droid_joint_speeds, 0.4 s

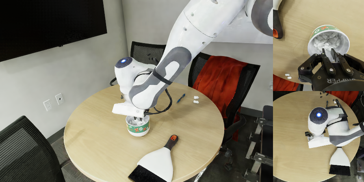R joints 25 55 -18 -87 -2 142 90, 705 80 77, 9 -25 -97, 96 27 2, 26. Camera 311 581 587, 53 -69 -48, -82 -57 -10

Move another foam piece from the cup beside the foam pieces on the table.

[-0.01, 0.06, 0.01, 0.03, 0.01, 0.03, 0.00, 0.69]
